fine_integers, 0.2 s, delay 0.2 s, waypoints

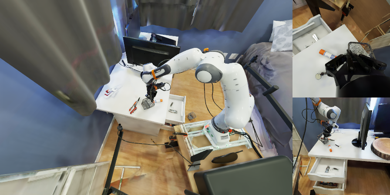R 341 445 113, -50 -5 -87, -44 87 20, 5. Camera -216 602 1046, 54 -10 -84, -18 -98 0
34107,44518,11282,6754,-25347,-1106,544

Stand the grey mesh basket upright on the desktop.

34005,44540,12076,4249,-23874,-284,0
